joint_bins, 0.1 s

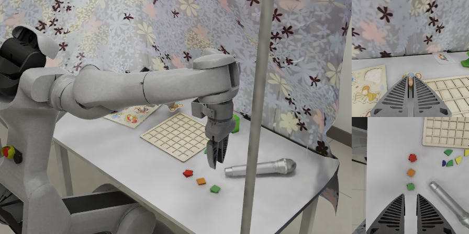R joints 69 -64 -152 -126 30 -41 57, 407 -297 122, 0 0 -100, 100 7 0, 31. L joints 69 5 12 -123 -19 67 18, 629 116 60, 81 -11 -58, -13 -99 0, 11. Camera -683 -1147 1235, 60 57 -57, 69 -73 0

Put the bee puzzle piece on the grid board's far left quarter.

128 128 128 128 128 128 128 65 130 127 133 125 128 129 130 0
